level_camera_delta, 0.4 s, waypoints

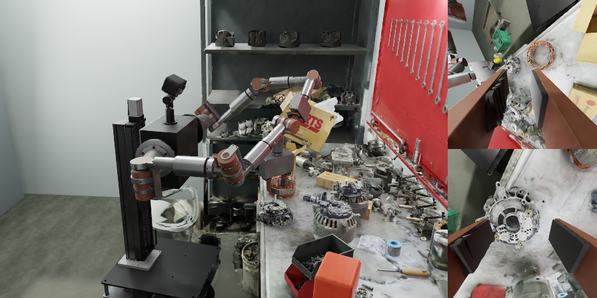R 219 717 1499, 2 100 2, 88 -3 48, 63. L 331 543 1796, -38 77 -52, 46 64 62, 23. Base. Camera 848, 0 34 94, 100 0 0

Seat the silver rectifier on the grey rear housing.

R500493502501500499502 L500500500500500500498 B500500500
